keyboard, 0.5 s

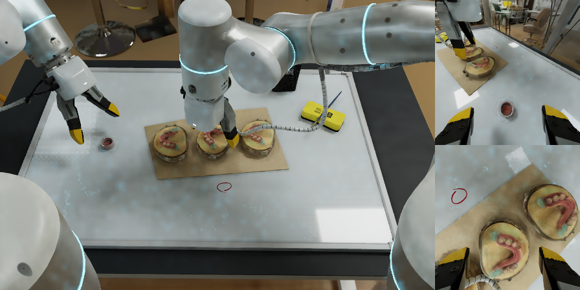R -9 803 696, -1 100 -1, -85 0 53, 100. L -291 777 694, 50 77 -40, -63 0 -78, 100. Camera 838, 0 77 64, 100 0 0

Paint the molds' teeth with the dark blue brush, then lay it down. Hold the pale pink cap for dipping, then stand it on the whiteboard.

R> r28 w1
